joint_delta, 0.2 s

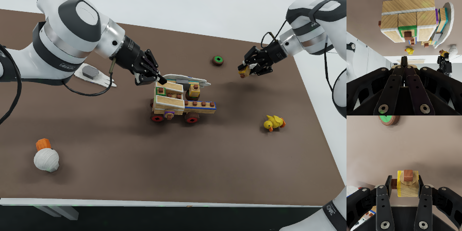R joints -4 28 -9 -95 42 107 -23, 643 -396 82, -4 59 -81, -15 -80 -58, 43. L joints -20 4 -17 -122 -67 131 -73, 451 -49 196, -10 -80 -60, 99 -12 -1, 0. Camera 8 11 714, 52 -15 -84, -2 -99 16

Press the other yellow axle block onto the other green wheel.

R444474565410673612135460
